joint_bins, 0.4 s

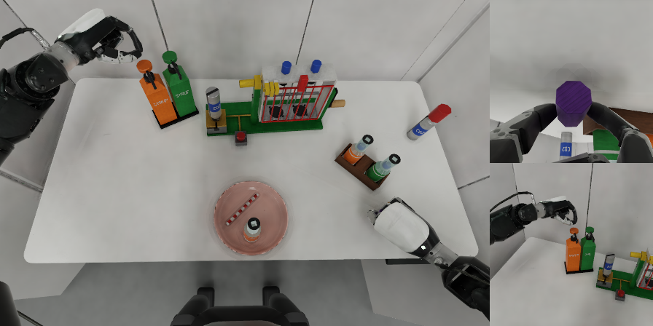R joints 15 -73 31 -15 -82 6 -18, 289 -392 38, 54 -35 -77, 51 86 -4, 26, tips 5 125 183, 7 174 178, 0 118 110, -25 125 117, -49 124 113. L joints -64 51 -53 28 -14 4 -12, 637 227 255, 16 -63 -76, 94 -15 32, 0, tips 1 145 180, 3 157 179, 10 119 114, 34 124 118, 58 125 113. Camera 151 2 717, 40 -3 -92, -2 -100 3

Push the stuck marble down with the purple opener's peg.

125 135 131 136 124 127 125 0 128 128 128 128 128 128 128 128 128 128 128 128 128 128 128 128 128 128 128 128 128 128 0 128 128 128 128 128 128 128 128 128 128 128 128 128 128 128
